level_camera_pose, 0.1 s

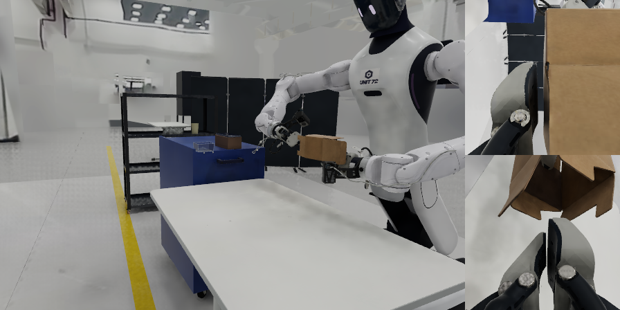R 258 143 1192, 41 23 -89, -64 -62 -45, 1. L 326 189 1045, -58 0 81, -1 -100 0, 2. Camera 377, 0 16 99, 100 -1 0
R564536548541523411436438455001 L582547511442500581499400500002

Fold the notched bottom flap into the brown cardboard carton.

R563536547540518410444427461000 L581547512445500583499400500000
